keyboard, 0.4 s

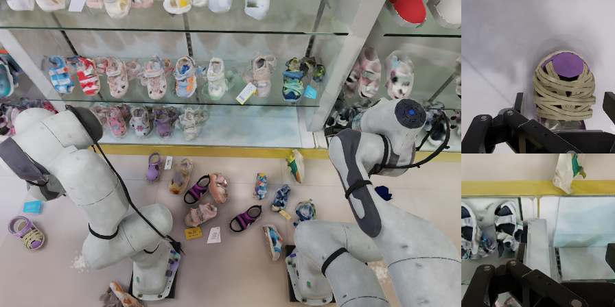R 387 703 529, 1 87 48, -100 0 3, 88. L -720 1074 499, -6 100 4, -64 0 -77, 87. Camera 1108, 0 84 54, 100 0 0

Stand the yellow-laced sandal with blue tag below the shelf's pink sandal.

L> f1
